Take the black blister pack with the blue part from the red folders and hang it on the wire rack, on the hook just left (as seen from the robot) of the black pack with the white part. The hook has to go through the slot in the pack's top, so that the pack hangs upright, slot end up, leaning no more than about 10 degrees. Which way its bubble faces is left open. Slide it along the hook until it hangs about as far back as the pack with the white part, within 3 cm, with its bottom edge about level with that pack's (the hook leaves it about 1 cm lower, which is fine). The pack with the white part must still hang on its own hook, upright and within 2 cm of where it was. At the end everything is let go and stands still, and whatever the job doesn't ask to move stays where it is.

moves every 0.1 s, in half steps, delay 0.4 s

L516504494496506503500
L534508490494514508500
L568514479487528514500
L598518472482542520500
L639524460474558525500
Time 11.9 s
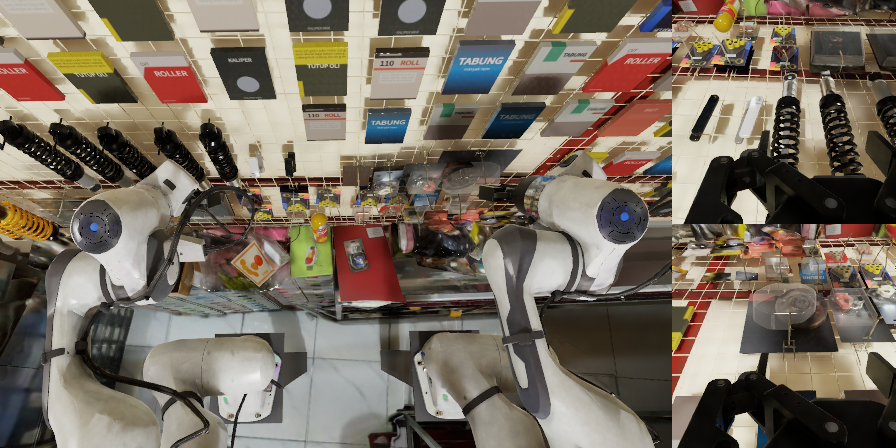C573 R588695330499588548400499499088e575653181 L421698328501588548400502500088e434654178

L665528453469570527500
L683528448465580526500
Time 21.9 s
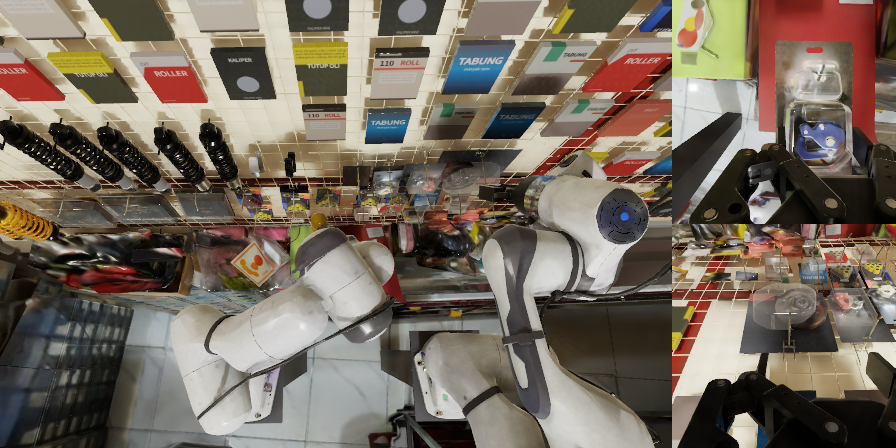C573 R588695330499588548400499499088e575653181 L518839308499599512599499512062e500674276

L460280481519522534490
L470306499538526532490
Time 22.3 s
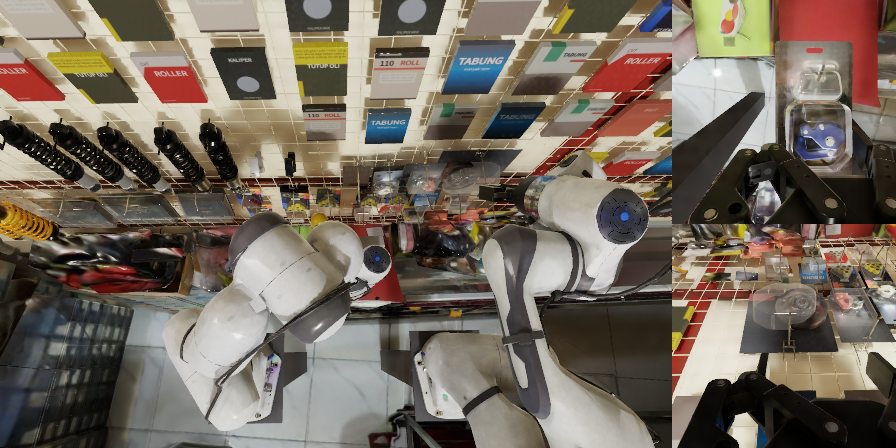C573 R588695330499588548400499499088e575653181 L515811301489599503599511506062e478647273

L483398525566522510490
L483422532565520503490
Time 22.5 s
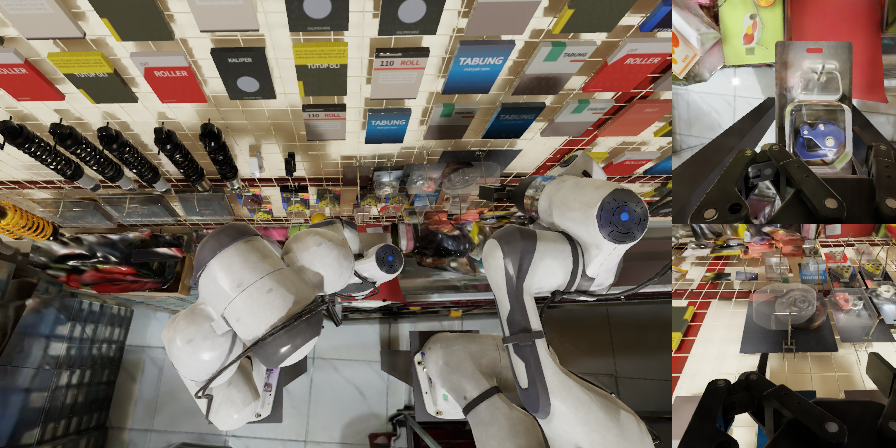C573 R588695330499588548400499499088e575653181 L514797301481598509598519500062e469638265

L481434535565520498490
L484440539568520493490
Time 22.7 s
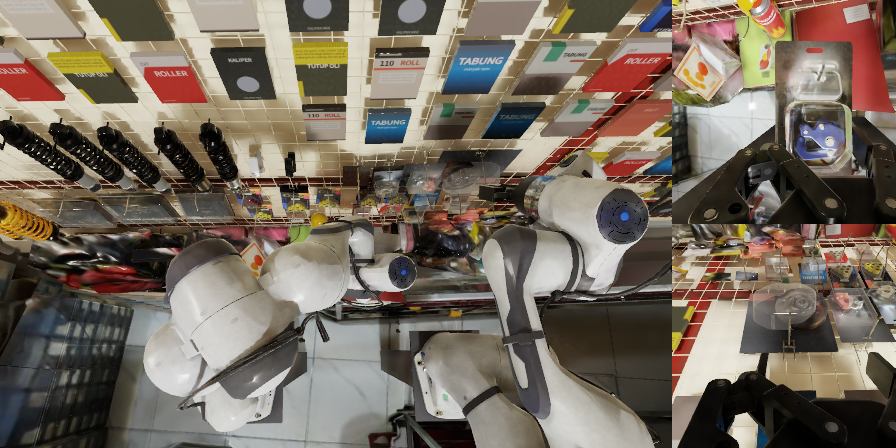C573 R588695330499588548400499499088e575653181 L514785303476594524597526494062e463633258

L486440538569520486490
L489442537570518483490
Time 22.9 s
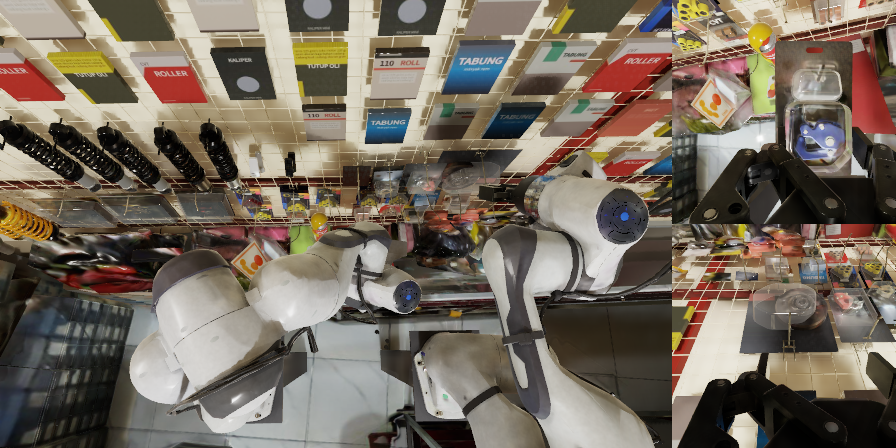C573 R588695330499588548400499499088e575653181 L514779306477588541595529492062e459631254

L492442536570518478490
L494446535569516476490
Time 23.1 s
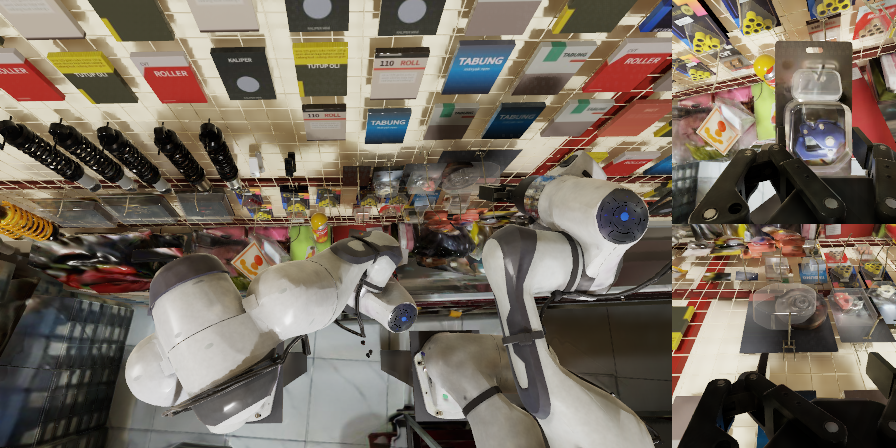C573 R588695330499588548400499499088e575653181 L514776309480581555595530491062e459630252

L497454534568516473490
L498466532568512470490
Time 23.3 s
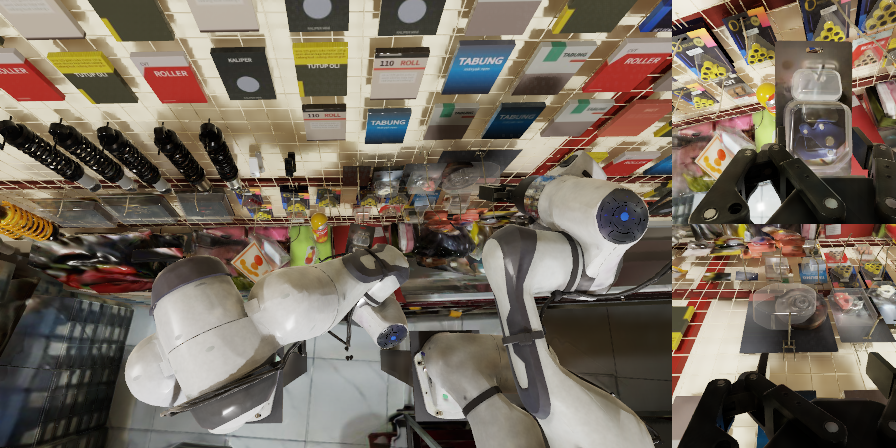C573 R588695330499588548400499499088e575653181 L514774312485571569595529490062e459630252

L500474531568512469490
L502482528562510468490
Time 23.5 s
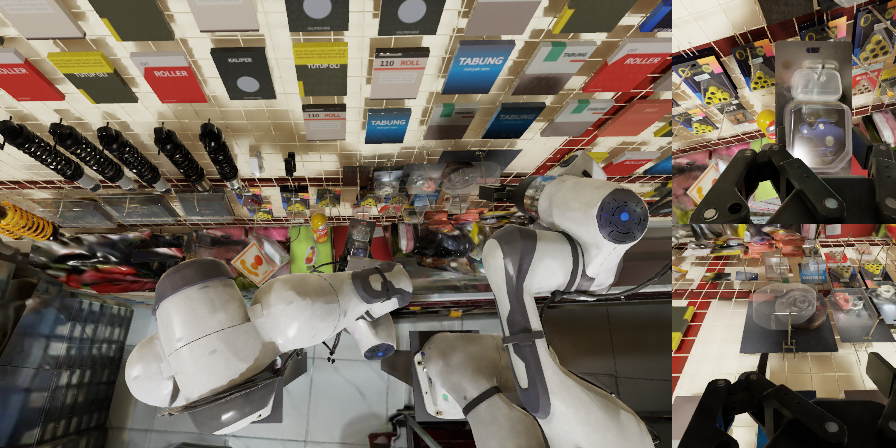C573 R588695330499588548400499499088e575653181 L513771316492558581596526491062e460630251

L507486523555510469490
L507488517544508473490
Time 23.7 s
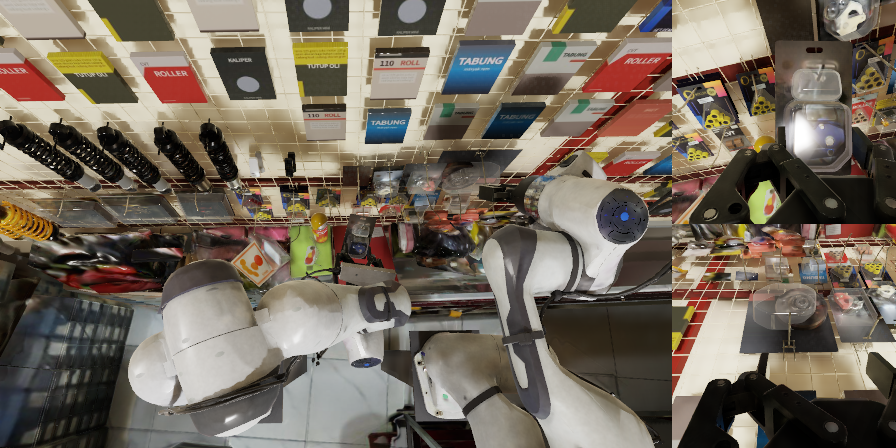C573 R588695330499588548400499499088e575653181 L512767318498544590597521491062e462631250

L513486515538506476490
L516482512528504483490
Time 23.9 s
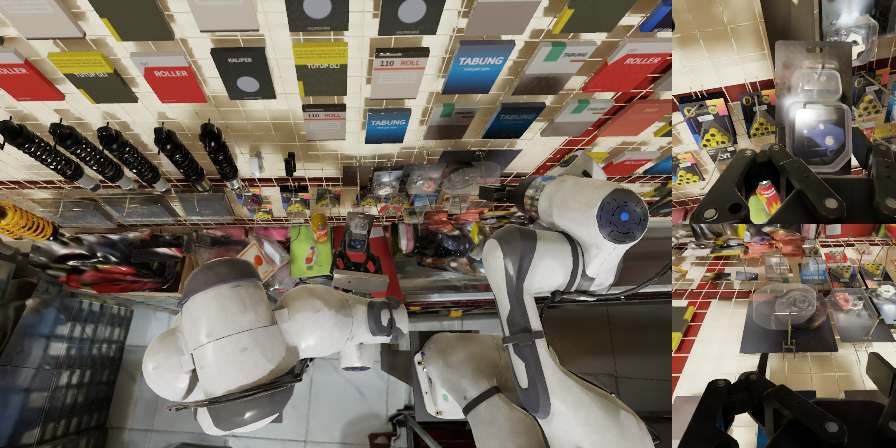C573 R588695330499588548400499499088e575653181 L512765321503529596599515492062e468634252

L515480510522504486490
L513480506516504490490
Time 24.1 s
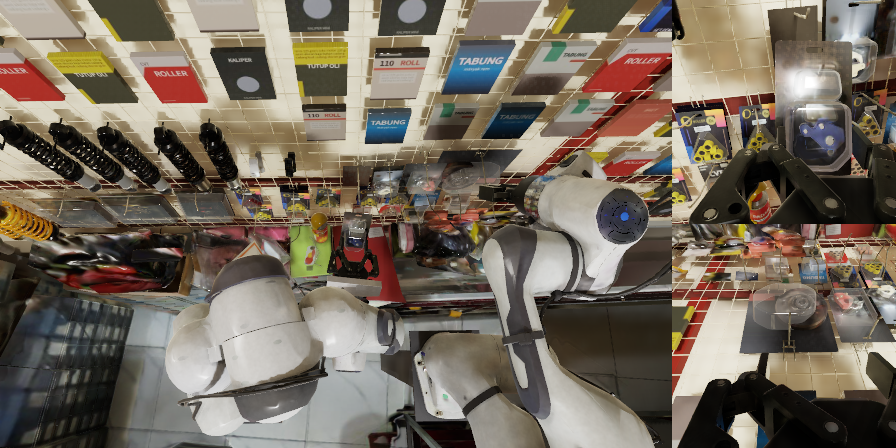C573 R588695330499588548400499499088e575653181 L511765323506517598599509492062e476638253

L509478504512504493490
L508476502512504494490
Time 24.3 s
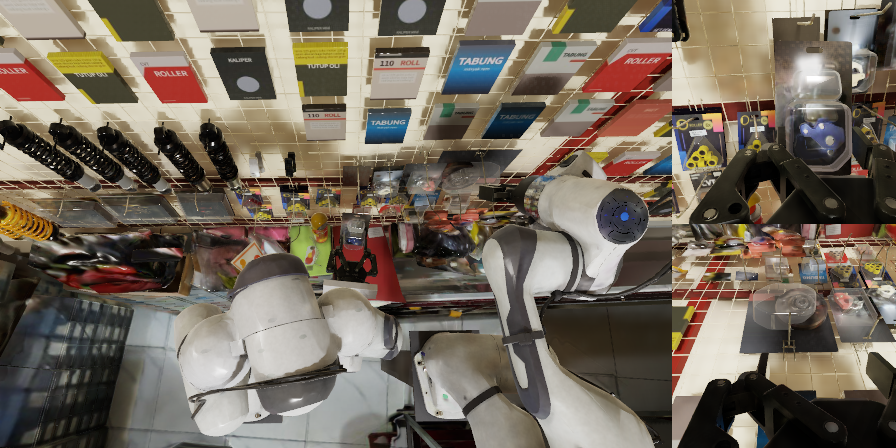C573 R588695330499588548400499499088e575653181 L511766323507509599600505492062e482642255

L506476501509504495490
L506476501509504495490
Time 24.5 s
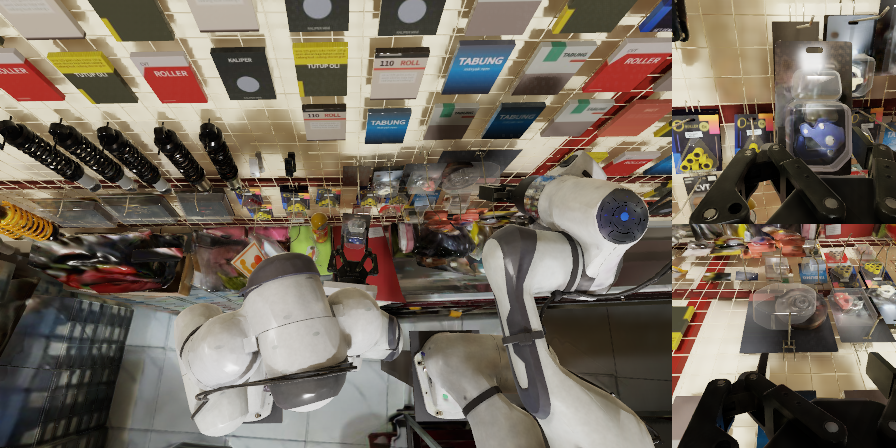C573 R588695330499588548400499499088e575653181 L511766324508505600600503492062e485644255

L506478501509504495490
L506478501509504495490
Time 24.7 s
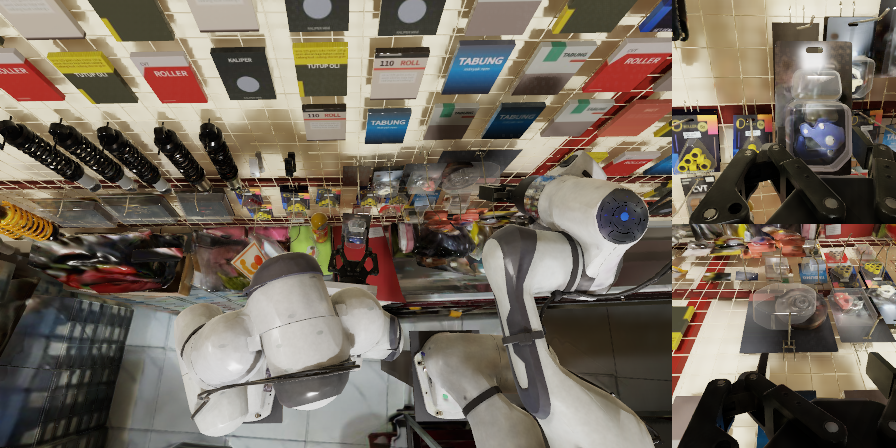C573 R588695330499588548400499499088e575653181 L512766324508504600600502492062e485645256

L506478501509504495490
L507472503509504495490
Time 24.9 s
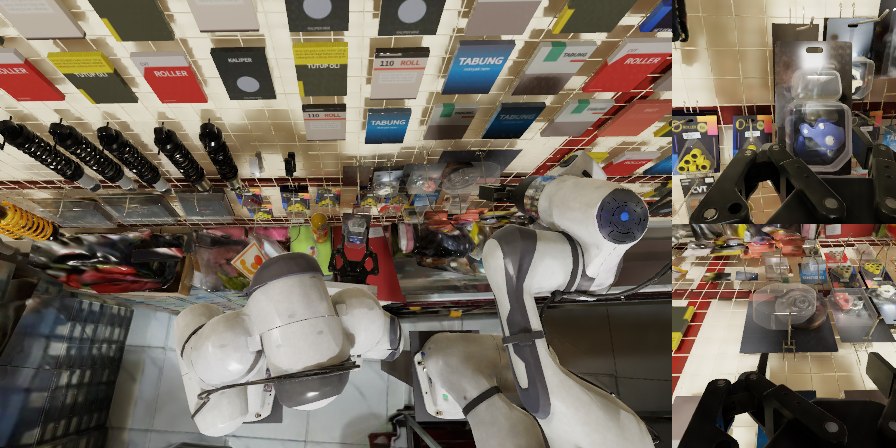C573 R588695330499588548400499499088e575653181 L512766324508504600600502492062e485645256

L506466505509504495490
L507458508508502497490
L507450512505502498490
L507440517505502498490
L508432520
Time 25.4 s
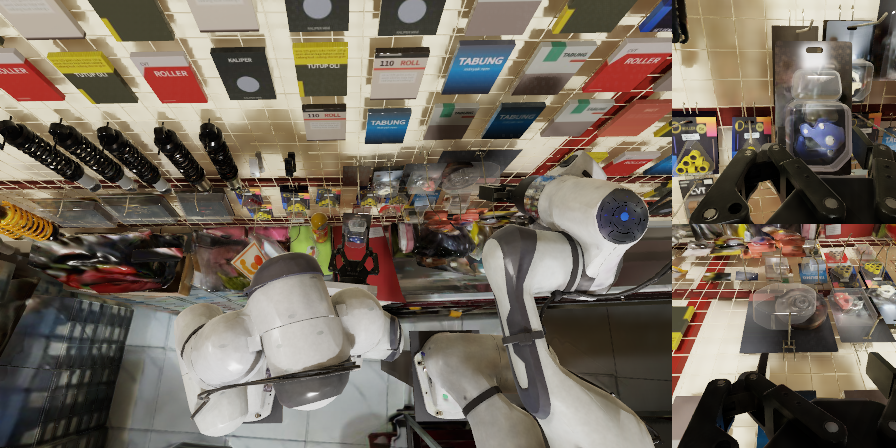C573 R588695330499588548400499499088e575653181 L512765324508503600600502492062e486645256

L505432522
L500438522
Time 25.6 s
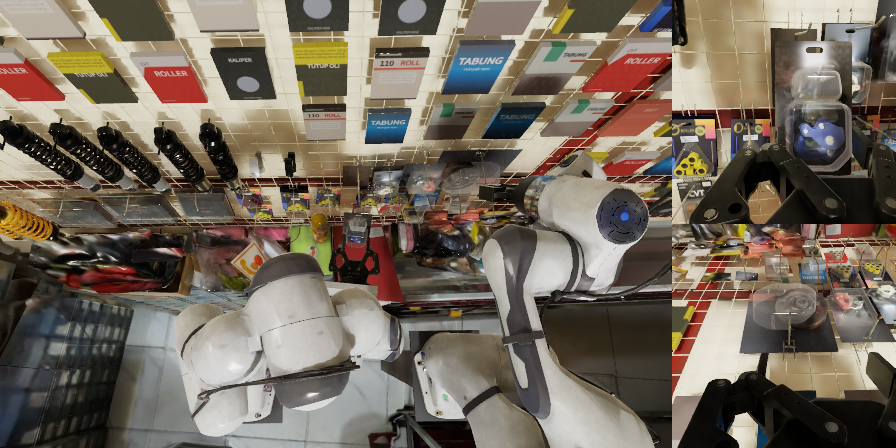C573 R588695330499588548400499499088e575653181 L513765325508502600600501492062e485645256

L494452522
L490462522
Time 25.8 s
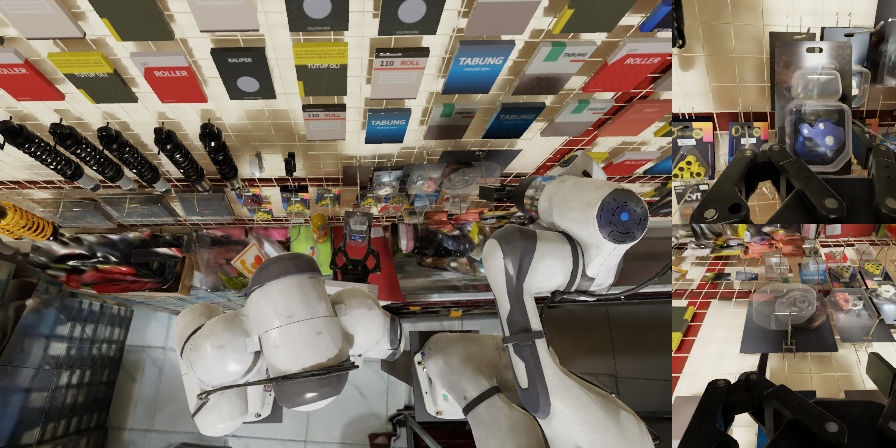C573 R588695330499588548400499499088e575653181 L513763326509501600600500491062e485644255

L486468515
L487472509
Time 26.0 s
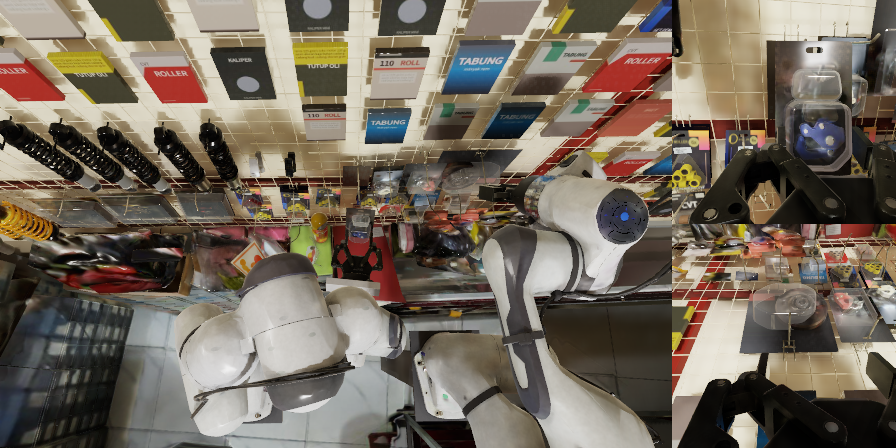C573 R588695330499588548400499499088e575653181 L515760327509500600600500491062e483643255

L488472506
L489472504
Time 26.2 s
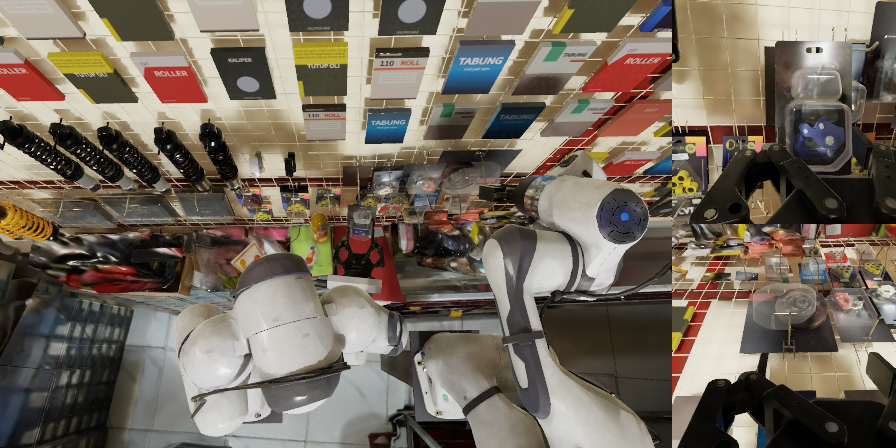C573 R588695330499588548400499499088e575653181 L515758328509500600600500491062e482642255

L489472504
L489472504
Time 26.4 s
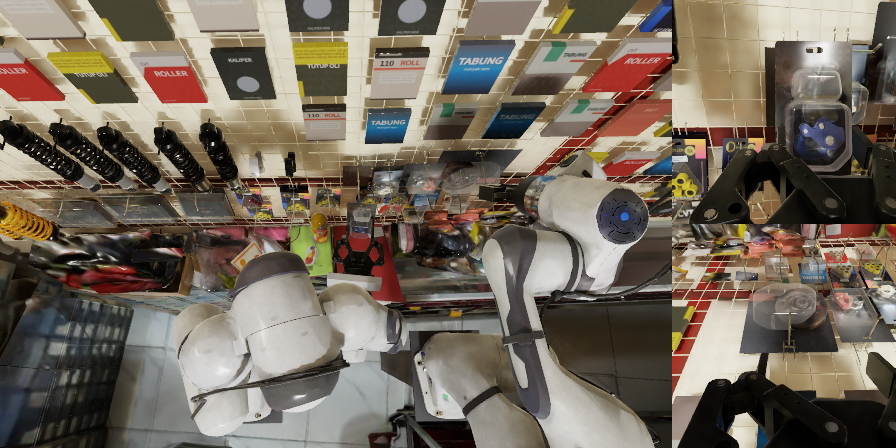C573 R588695330499588548400499499088e575653181 L515758330509500600600500491062e481642255

L489472504
L490472502
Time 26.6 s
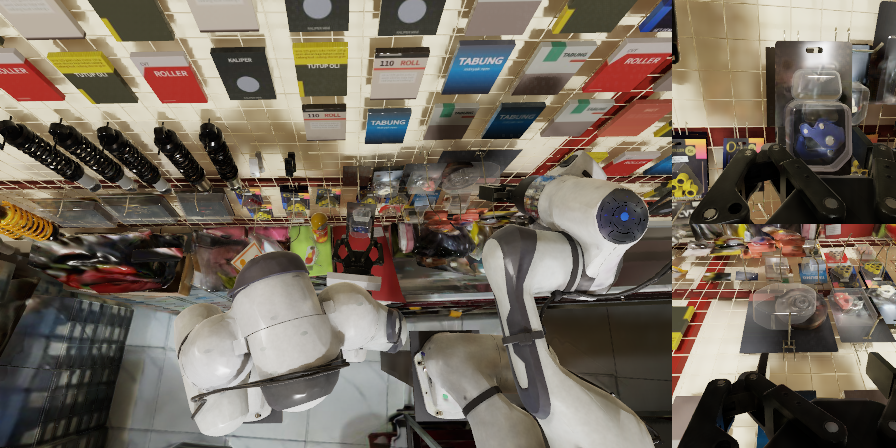C573 R588695330499588548400499499088e575653181 L515758330509500600600500491062e481642256

L495474502
L498480499
L502486501
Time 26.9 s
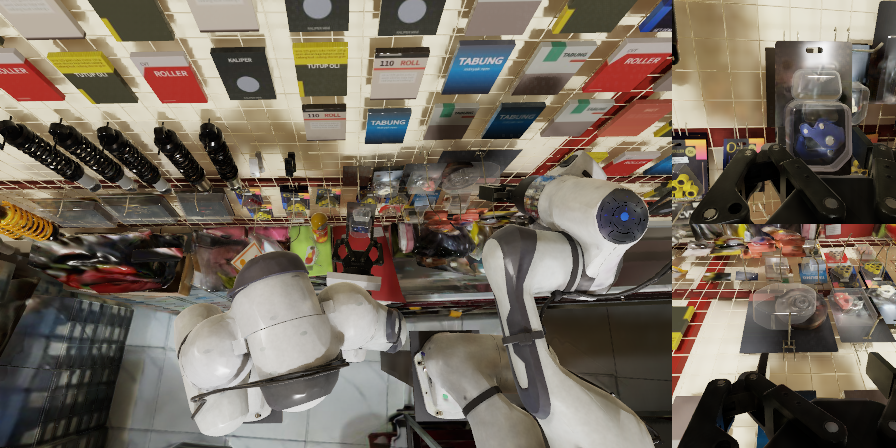C573 R588695330499588548400499499088e575653181 L515758330509500600600500491062e481641255

L502492501
L504494502
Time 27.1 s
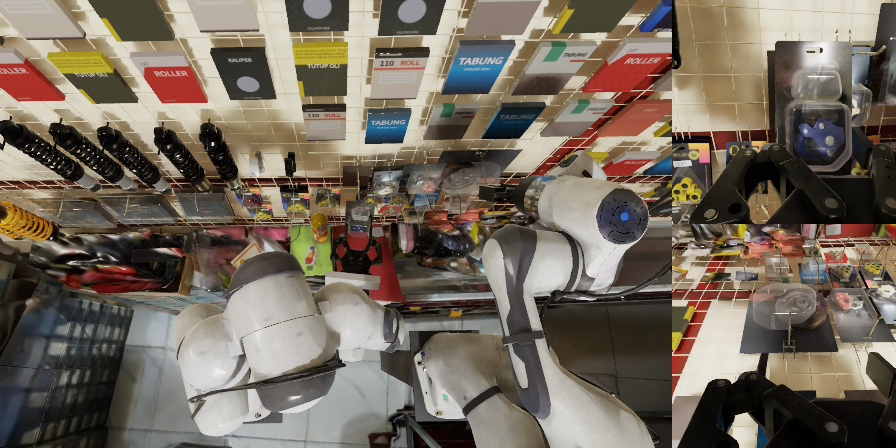C573 R588695330499588548400499499088e575653181 L514757330509500600600501491062e479640255

L504494502
L504494502
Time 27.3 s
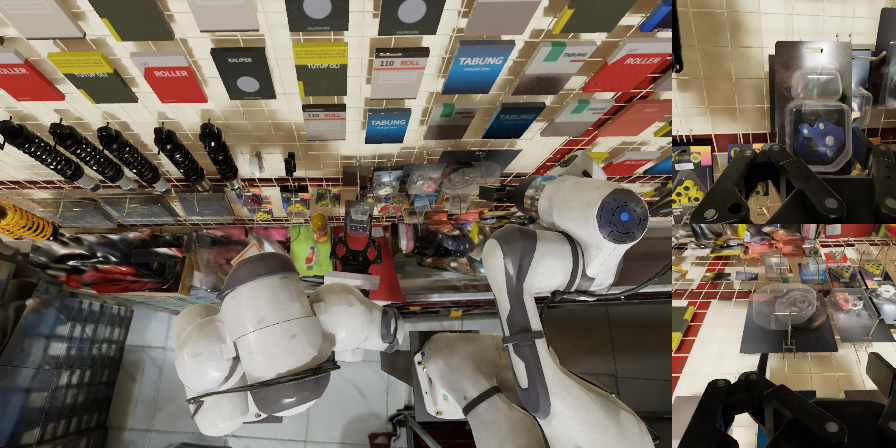C573 R588695330499588548400499499088e575653181 L513756330509500600600501491062e478639255

L504500502
L503504504
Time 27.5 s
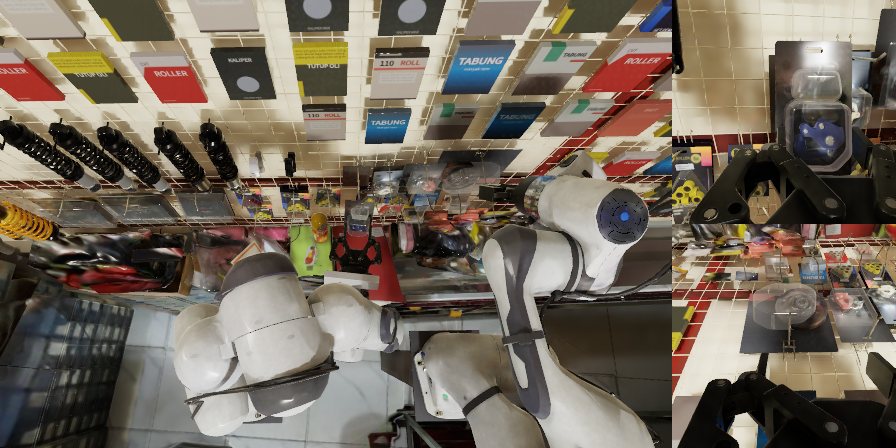C573 R588695330499588548400499499088e575653181 L513755330509500600600501491062e477639254

L502510505
L503514508
L502518510
L502520510
L503520508
L504520506
L504520506
